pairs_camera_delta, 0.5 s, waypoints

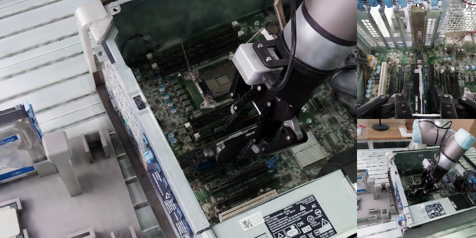R 83 26 771, -40 62 68, -40 -78 48, 40. Camera 765, 0 -48 -88

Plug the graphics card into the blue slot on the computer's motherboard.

position x=+0 y=-32 z=-56 grip=-1
